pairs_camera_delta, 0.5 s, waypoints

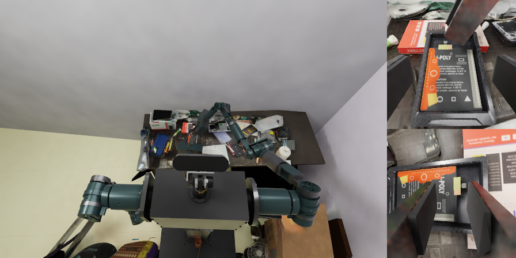R 8 15 1417, -47 53 71, 12 -76 64, 25. L -8 72 1384, 11 -48 87, 99 9 -8, 68. Camera 1274, -1 -53 -85

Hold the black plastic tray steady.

R: position x=+1 y=+11 z=+14 rotation rx=-0.1 ry=+0.1 rz=-0.5 grip=-1 | L: position x=+4 y=+8 z=+12 rotation rx=-4.5 ry=-1.3 rz=+0.6 grip=-1
